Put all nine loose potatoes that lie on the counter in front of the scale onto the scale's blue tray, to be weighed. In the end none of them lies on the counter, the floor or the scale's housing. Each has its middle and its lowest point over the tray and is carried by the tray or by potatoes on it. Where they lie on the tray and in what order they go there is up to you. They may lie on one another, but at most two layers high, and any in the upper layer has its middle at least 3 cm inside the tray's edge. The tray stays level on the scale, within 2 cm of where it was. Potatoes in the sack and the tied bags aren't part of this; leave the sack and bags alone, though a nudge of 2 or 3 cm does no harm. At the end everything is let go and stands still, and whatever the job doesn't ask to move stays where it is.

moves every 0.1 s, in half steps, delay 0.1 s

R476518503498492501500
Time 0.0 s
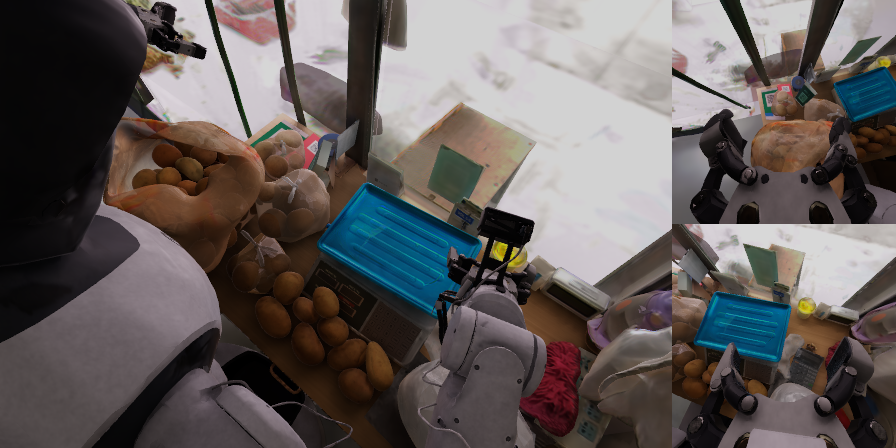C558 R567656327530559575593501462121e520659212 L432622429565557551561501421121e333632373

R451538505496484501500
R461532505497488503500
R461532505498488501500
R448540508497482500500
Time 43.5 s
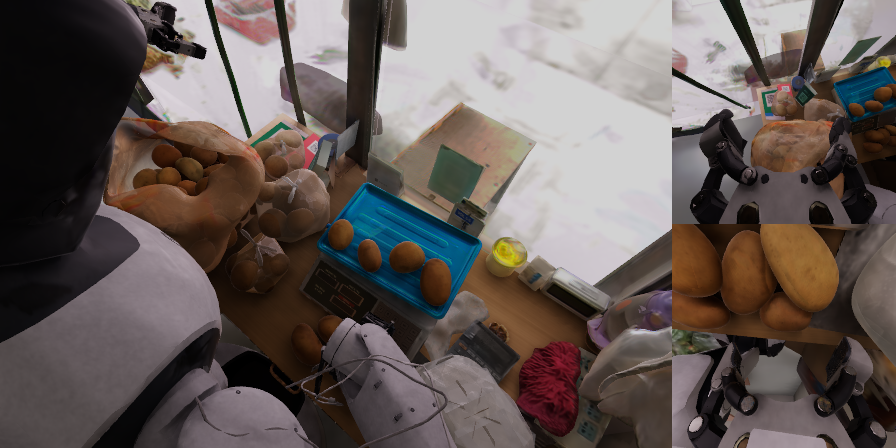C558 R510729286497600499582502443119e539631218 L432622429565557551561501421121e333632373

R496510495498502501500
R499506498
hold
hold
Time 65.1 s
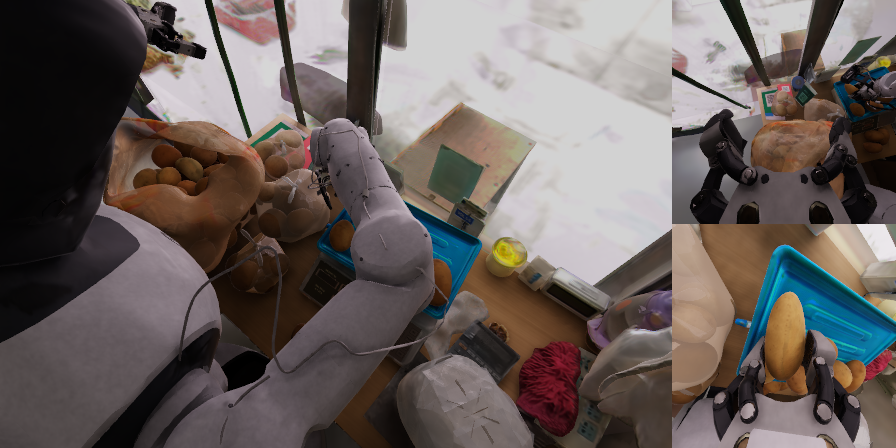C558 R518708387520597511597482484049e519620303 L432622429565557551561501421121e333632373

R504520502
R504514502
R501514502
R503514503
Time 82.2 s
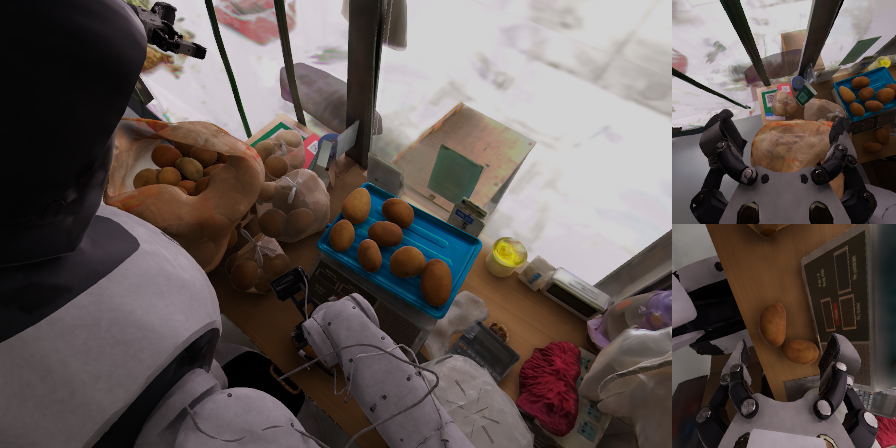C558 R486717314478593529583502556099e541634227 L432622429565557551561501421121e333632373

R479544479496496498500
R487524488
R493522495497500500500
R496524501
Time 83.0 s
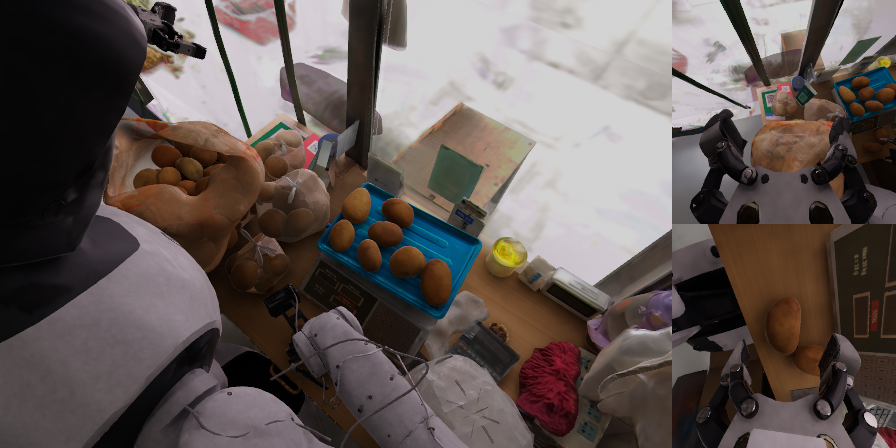C558 R483728311479595525581503558099e541639231 L432622429565557551561501421121e333632373

R496514501
R496514501
R497514500
R498508501
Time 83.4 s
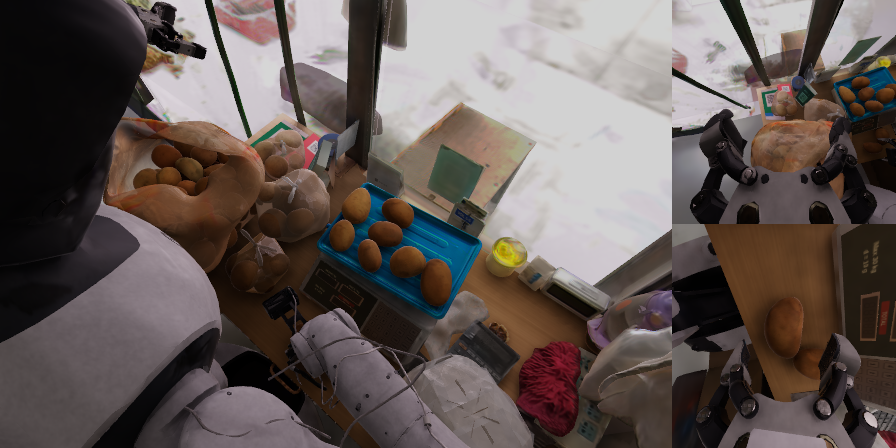C558 R482731311480595524581503558099e540640233 L432622429565557551561501421121e333632373

hold
hold
hold
R495524507
R494550508
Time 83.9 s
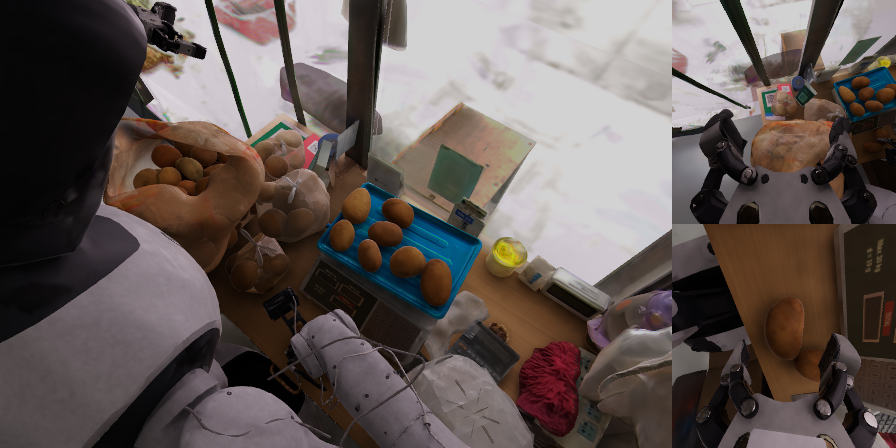C558 R482732312480595525581502558099e540642234 L432622429565557551561501421121e333632373

R493556504
R494548502
R495536504
R497528503
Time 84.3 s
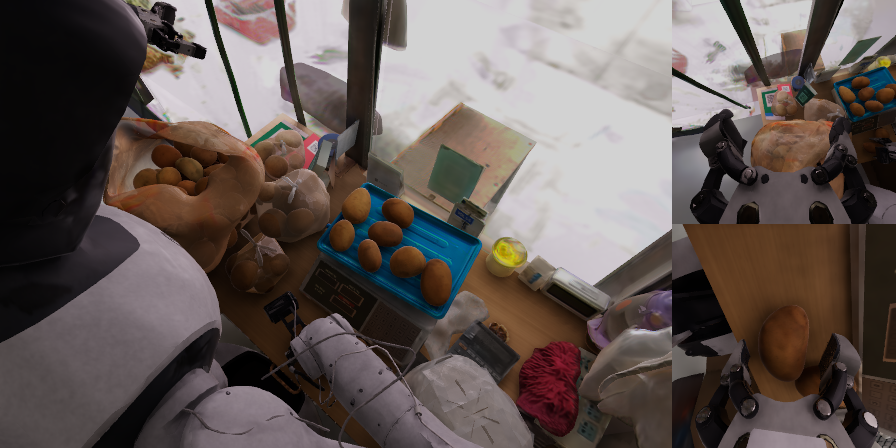C558 R481742313480595524581503558099e539646237 L432622429565557551561501421121e333632373

R497514503499500498460
R498506501499500498460
R500500500500500500460
R503500500500500500460
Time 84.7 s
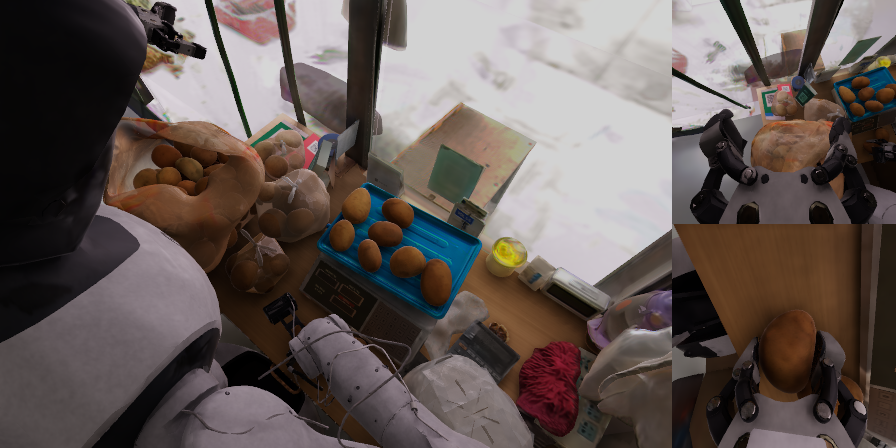C558 R480744313480595524581503558067e539647239 L432622429565557551561501421121e333632373

R502500499500500500460
R502500499500500500460
R502500499500500500460
R503480497
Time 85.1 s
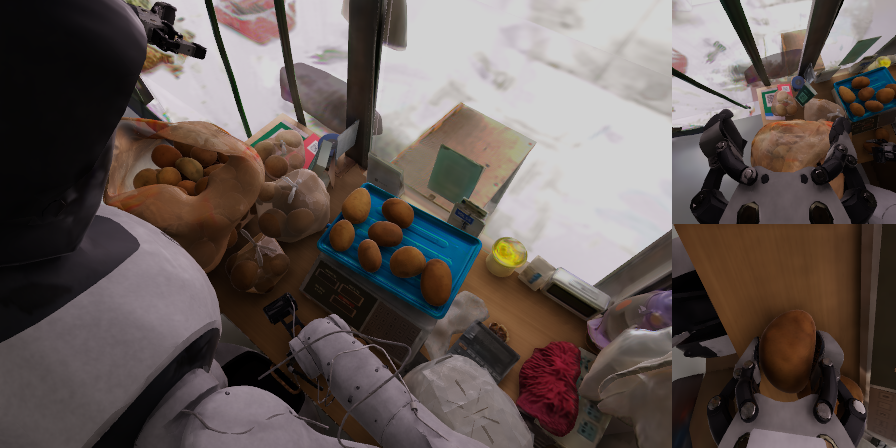C558 R480744313480595524581503558066e539647238 L432622429565557551561501421121e333632373

R505462496
R506432498500506500490
R508412501502510499490
R520404514503514500490e505474469
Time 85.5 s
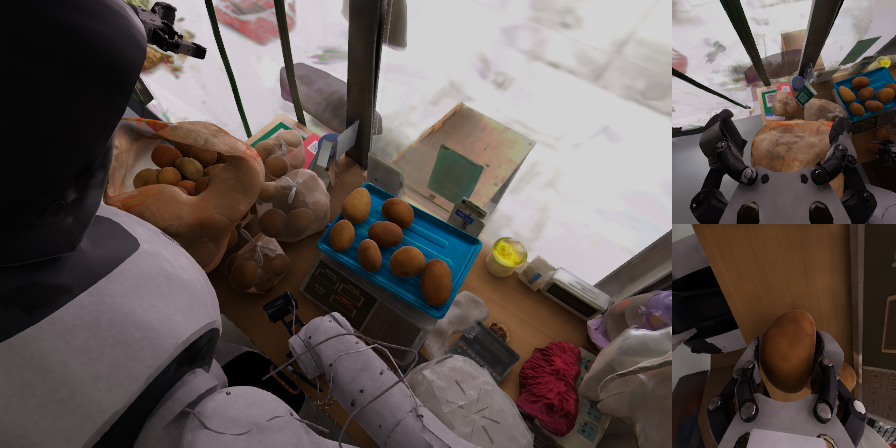C558 R481733311481596523583503555066e540643235 L432622429565557551561501421121e333632373

R534408526502516499490e504476478
R544428538503516497490
R545444543504512499490
R531470529502508499490
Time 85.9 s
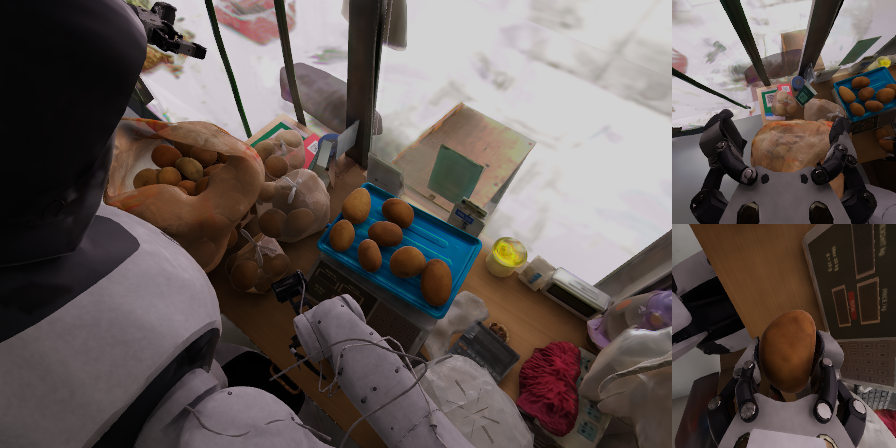C558 R488719316483595524589504546066e541639232 L432622429565557551561501421121e333632373

R515488514
R500496503
R498496504
R498496504
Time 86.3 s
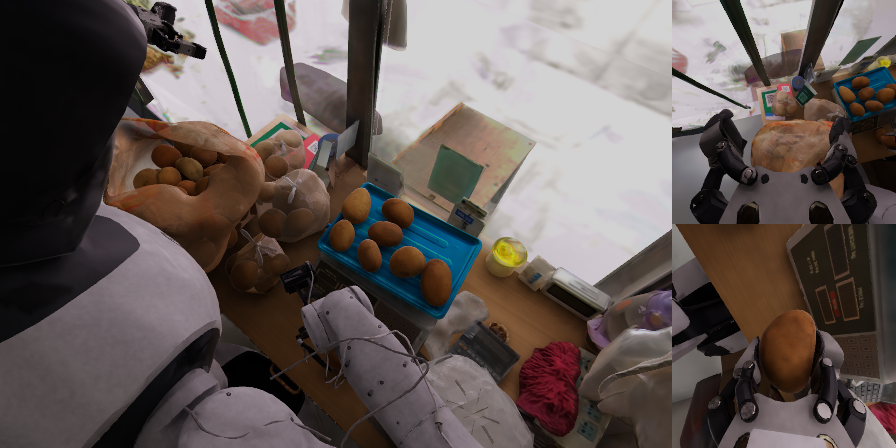C558 R490718317485596525589503545066e541638232 L432622429565557551561501421121e333632373

R498496504
R500496503
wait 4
R516476515502504499490
R534454529502510499490
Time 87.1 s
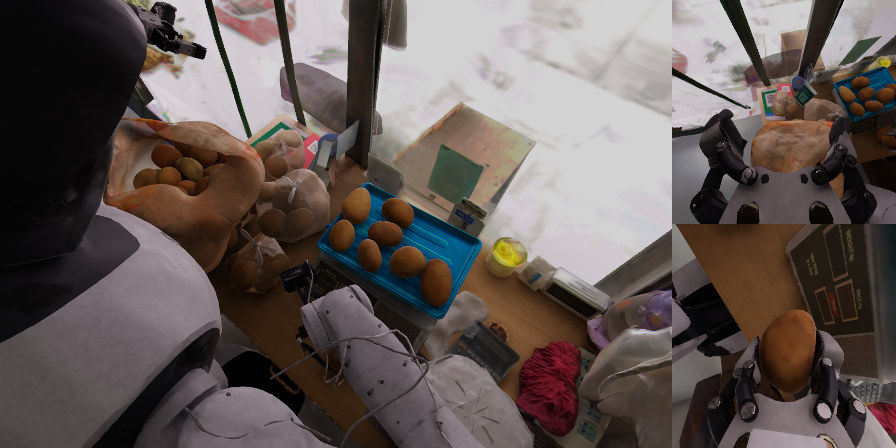C558 R491717318485596525590503544066e541637232 L432622429565557551561501421121e333632373

R550450544503512497490
R555458545500512497490
R554462546500512497490
R533476532502508499490
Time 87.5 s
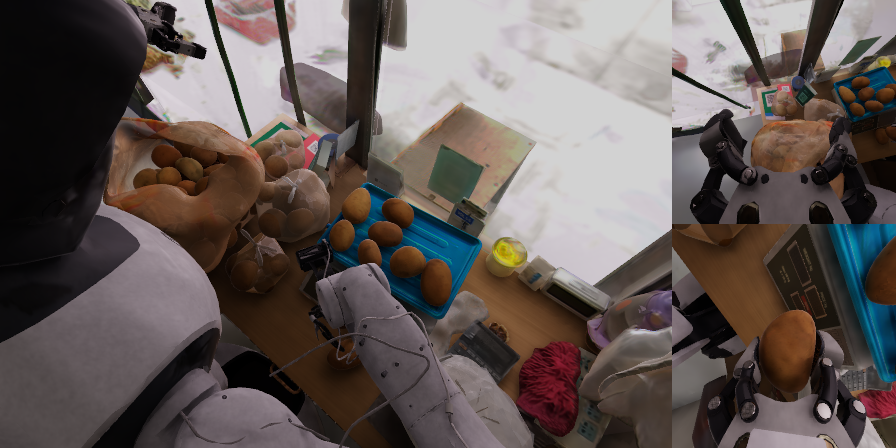C558 R499708325487596526593502537066e543635235 L432622429565557551561501421121e333632373

R535480531502508499490
R545480535500508500490
R558472550502512499490
R538482531502508499490
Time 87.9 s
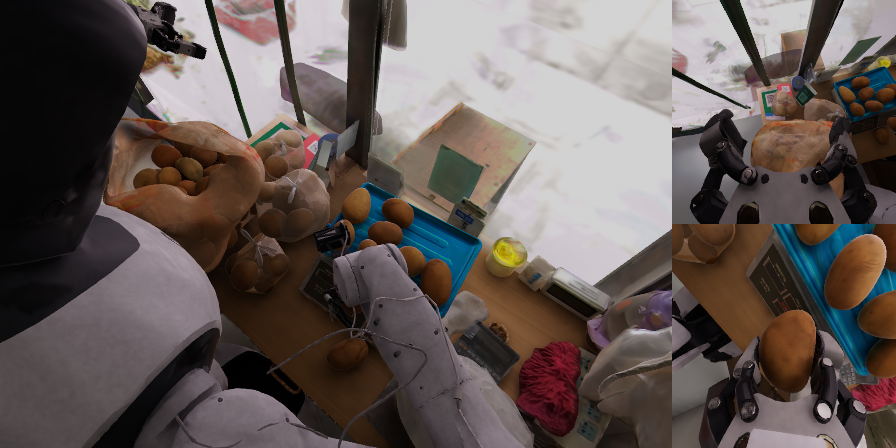C558 R509703333489596527595502530066e544634239 L432622429565557551561501421121e333632373

R536484532502508499490
R547484538499510498490
R559478549500512497490
R536484532502508499490
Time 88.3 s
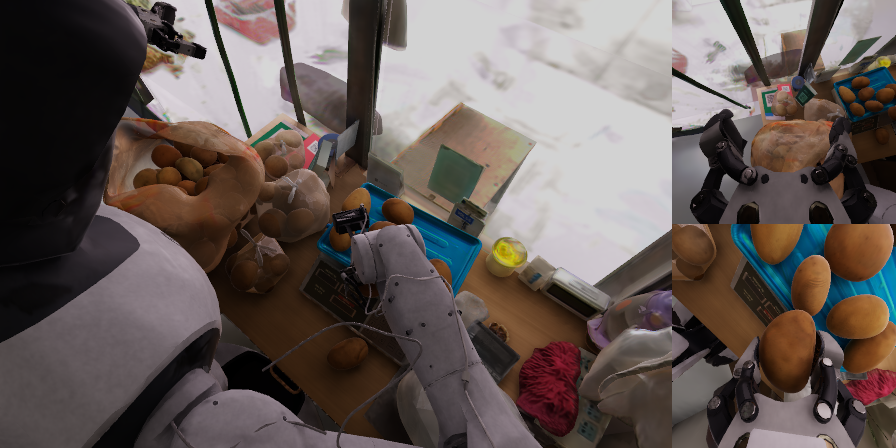C558 R517700340492596527597501524066e544633243 L432622429565557551561501421121e333632373

R536486532502508499490
R546486540499510498490
R559482549500512497490
R536488532502506499490
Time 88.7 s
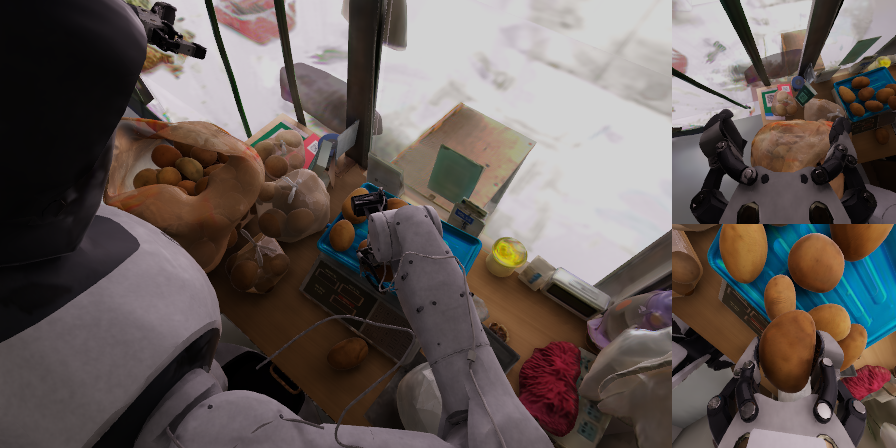C558 R525697347495596527598500519066e544632248 L432622429565557551561501421121e333632373

R538490531500508500490
R546488540500510500490e501482534
R558484550502512499490e500478543
R538490531500508497490
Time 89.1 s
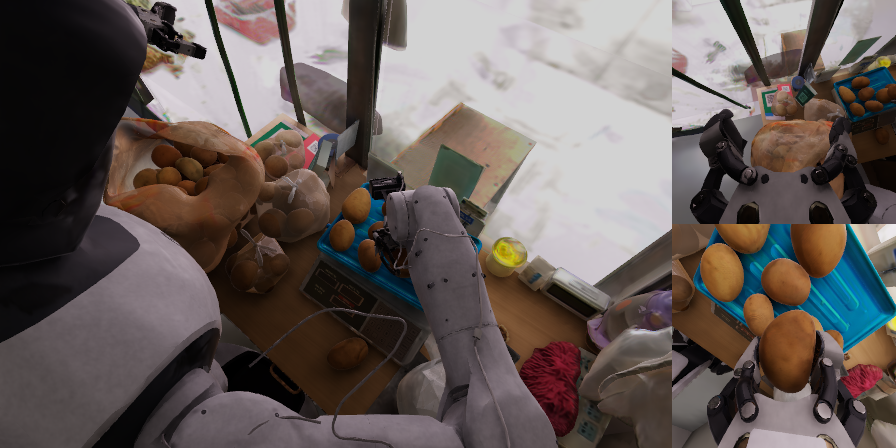C558 R535694356497596528599500512066e544631255 L432622429565557551561501421121e333632373

R538496531499508498490
R548498540499510498490
R561496548499512498490
R536498529500508500490
